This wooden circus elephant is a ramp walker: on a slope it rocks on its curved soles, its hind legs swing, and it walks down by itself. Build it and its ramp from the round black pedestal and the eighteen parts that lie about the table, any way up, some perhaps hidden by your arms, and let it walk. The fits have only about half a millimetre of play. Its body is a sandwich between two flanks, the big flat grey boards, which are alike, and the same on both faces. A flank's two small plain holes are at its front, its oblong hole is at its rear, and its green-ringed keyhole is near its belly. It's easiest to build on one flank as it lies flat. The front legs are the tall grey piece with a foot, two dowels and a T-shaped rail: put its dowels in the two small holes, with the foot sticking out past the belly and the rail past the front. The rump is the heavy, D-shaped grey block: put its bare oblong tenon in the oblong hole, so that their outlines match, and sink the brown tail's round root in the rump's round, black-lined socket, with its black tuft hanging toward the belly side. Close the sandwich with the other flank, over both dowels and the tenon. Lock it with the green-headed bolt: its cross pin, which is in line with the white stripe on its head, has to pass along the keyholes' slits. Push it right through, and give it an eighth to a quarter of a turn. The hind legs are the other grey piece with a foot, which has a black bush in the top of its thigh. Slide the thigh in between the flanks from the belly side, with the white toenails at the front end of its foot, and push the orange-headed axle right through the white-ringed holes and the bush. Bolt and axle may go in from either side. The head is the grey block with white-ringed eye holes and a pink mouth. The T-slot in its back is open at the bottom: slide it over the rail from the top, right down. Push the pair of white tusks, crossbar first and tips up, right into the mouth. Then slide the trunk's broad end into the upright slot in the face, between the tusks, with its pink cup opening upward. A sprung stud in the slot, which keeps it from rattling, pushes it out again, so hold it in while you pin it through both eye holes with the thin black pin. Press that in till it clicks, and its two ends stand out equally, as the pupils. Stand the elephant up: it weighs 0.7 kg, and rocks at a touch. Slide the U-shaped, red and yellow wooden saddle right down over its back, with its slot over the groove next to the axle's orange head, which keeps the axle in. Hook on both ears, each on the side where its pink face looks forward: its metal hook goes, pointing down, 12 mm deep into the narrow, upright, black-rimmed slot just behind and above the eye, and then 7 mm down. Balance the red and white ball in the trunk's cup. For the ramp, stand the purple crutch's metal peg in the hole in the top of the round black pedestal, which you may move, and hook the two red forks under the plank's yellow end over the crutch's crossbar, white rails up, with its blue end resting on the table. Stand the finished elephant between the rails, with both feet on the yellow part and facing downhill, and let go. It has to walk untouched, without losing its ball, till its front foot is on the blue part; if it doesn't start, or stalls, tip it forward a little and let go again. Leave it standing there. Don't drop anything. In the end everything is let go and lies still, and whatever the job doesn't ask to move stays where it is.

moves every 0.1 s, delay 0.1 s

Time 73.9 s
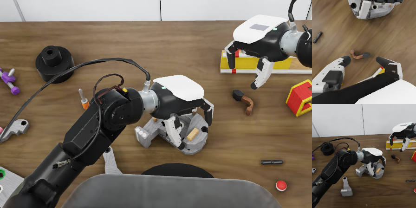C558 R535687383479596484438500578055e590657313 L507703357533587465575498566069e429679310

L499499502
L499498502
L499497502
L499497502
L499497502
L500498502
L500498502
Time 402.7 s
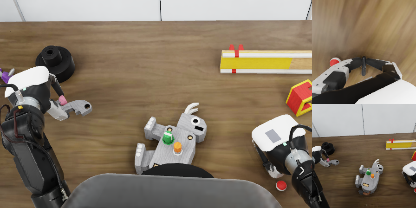C558 R547715341501600498465502594007e584694266 L435699377532593517475491596044e448692295

L538495511500514500490e492497506
L539496511500514500490e489497506
L535498510499514502490
L532499510499513501490
L535497512500513500490
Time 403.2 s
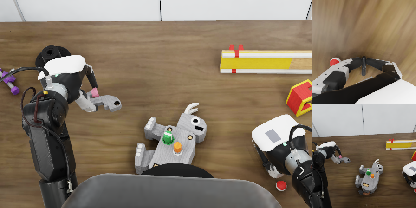C558 R547715341501600498465502594007e584694266 L453698381536593506498494600044e446690298

L537496512500514500490e493492512
L537496511500514500490e490491513
L535498512500513502490
L533499512500513502490
L535498511500514501490
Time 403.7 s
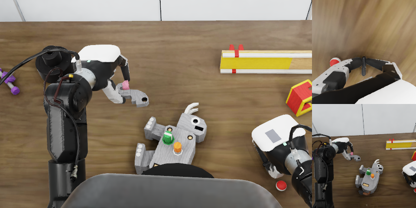C558 R547715341501600498465502594007e584694266 L471698385537593497521495598044e446686304

L537498512501514500490e495485518
L538498512501514500490e494483519
L533500512500513502490
L532500512500513502490
L536500512500514501490
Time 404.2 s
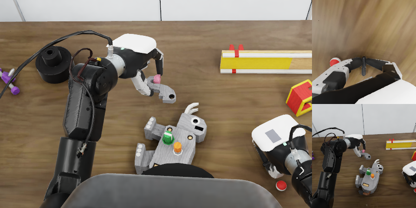C558 R547715341501600498465502594007e584694266 L488699390536593488542495590044e446678312

L537500512500514500490e504474523
L537504511500513500490e504472523
L531508510500512502490
L524509509500510502490
L519506507500508501490
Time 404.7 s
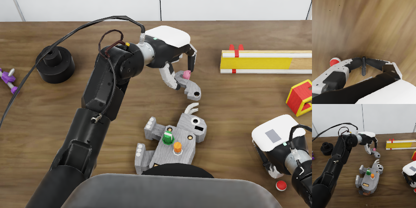C558 R547715341501600498465502594007e584694266 L504702394533592480560496580044e450668321

L512508503500505500490
L506510501e498492505
L502512500e495496503
L497514500500500503490
L496509502
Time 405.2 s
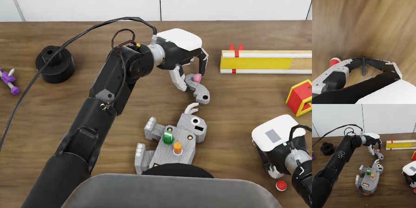C558 R547715341501600498465502594007e584694266 L508707394533592478564496577044e452663324

L499507501
L501506501
L500504498
L499501496e490502499
L500499497e490501500
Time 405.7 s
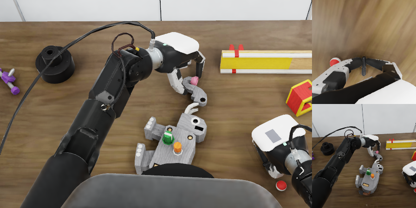C558 R547715341501600498465502594007e584694266 L508709393534591478563495577043e451664324

L496503499502501503490
L496502501
hold
hold
L499499502
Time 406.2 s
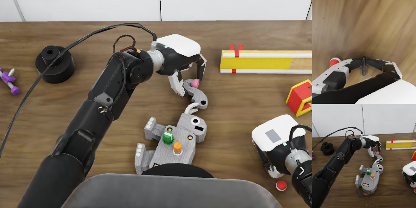C558 R547715341501600498465502594007e584694266 L507709393532592478564496577043e449664323

hold
hold
hold
L499498499502498501490
L498496497503497501490
L499500495
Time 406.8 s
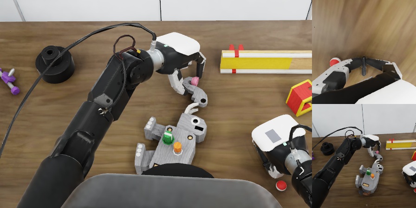C558 R547715341501600498465502594007e584694266 L507708393532593482562493578043e448665323

L499506494
L498503495
L498497495
L499499496
L499504497e492500500
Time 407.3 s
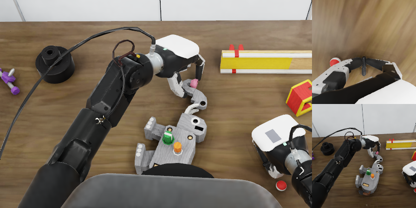C558 R547715341501600498465502594007e584694266 L507708392532593483562493578043e446668321

L498504495e491501499
L496501494
L498499496
L500500497
L500501498
